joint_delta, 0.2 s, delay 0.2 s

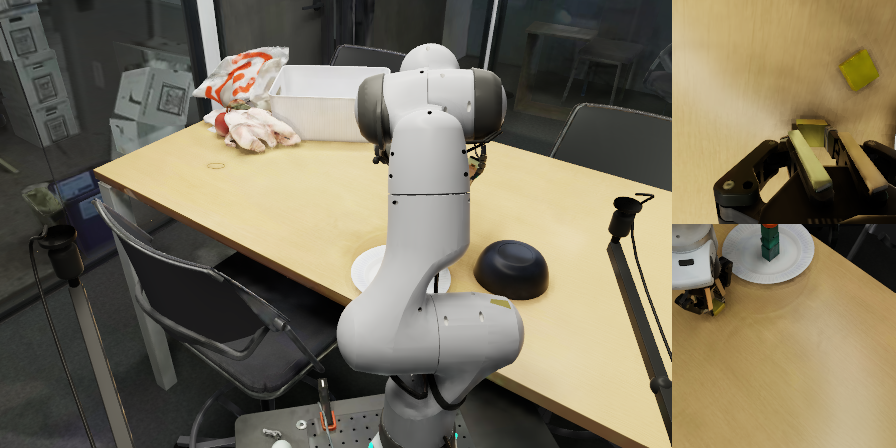R joints -4 29 -14 -108 9 136 -78, 606 -187 20, -1 0 -100, -82 58 1, 32. Camera -515 197 842, 81 -11 -57, -13 -99 -1

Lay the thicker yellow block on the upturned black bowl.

R507430487499477434510468
